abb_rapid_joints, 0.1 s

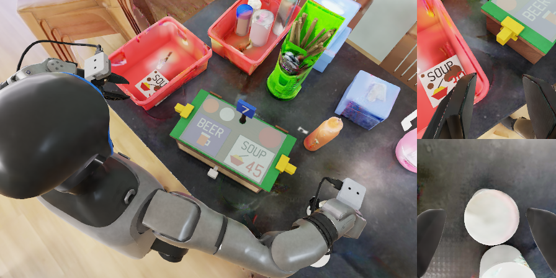R joints -14 -77 5 40 40 49 45, 193 -446 85, 34 -3 -94, -12 -99 -1, 71. L joints 9 74 22 -35 -55 42 -39, 228 155 200, 44 -65 -62, -82 -57 2, 40. Camera -4 -202 809, 31 15 -94, 43 -90 -1
T_ROB_R: MoveAbsJ [-13.9,-77.2,5.1,39.6,39.7,48.6,45.0], vmax, fine, tool0;
T_ROB_R: g_MoveTo 71.1;
T_ROB_L: MoveAbsJ [9.0,73.7,22.1,-34.6,-54.9,42.0,-38.5], vmax, fine, tool0;
T_ROB_L: g_MoveTo 39.7;

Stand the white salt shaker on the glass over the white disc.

T_ROB_R: MoveAbsJ [-17.7,-76.1,7.1,44.4,37.3,46.8,46.0], vmax, fine, tool0;
T_ROB_R: g_MoveTo 72.3;
T_ROB_L: g_MoveTo 39.6;
